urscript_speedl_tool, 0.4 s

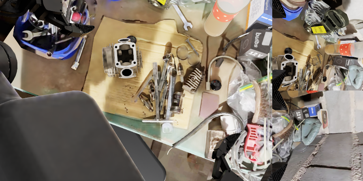R 303 685 -20, 64 27 72, 75 2 -66, 105. L -119 688 346, 74 66 15, 18 2 -98, 105. Camera 901, 0 98 17, 100 0 0

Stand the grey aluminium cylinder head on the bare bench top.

speedl(in_tool([0.000, 0.000, 0.000, 0.00, 0.00, 0.00]), a=5) # right
rq_move(0) # right
speedl(in_tool([-0.003, 0.038, 0.040, -0.91, -0.54, 1.06]), a=5) # left
rq_move(33) # left
